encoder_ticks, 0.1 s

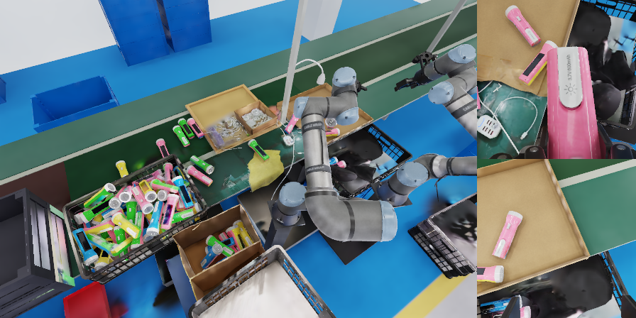R joints -72 -54 -111 -78 81 15, 378 -367 415, 47 -1 -88, 1 -100 2, 87. L joints -101 -55 -111 -84 73 38, 268 33 404, 26 -36 -89, -79 -61 1, 42. Camera -461 643 1186, 58 -11 -81, -18 -98 0
1228,1433,782,1165,2971,2214,87,897,1426,788,1090,2875,2475,42

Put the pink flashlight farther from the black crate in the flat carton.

1228,1433,782,1165,2971,2214,87,822,1234,855,1233,2947,2327,2
